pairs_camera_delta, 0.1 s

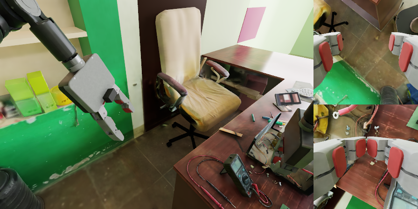R 464 240 582, 20 69 69, -50 68 -53, 8. L -123 73 575, 33 65 68, -24 76 -60, 106. Base. Camera 607, 0 -82 -58

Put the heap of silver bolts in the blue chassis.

R: position x=+10 y=-2 z=+7 grip=-1 | L: position x=+0 y=+0 z=+0 rotation rx=+0.1 ry=+0.1 rz=+0.0 | base forward=+0 left=+0 turn_left=+0.0
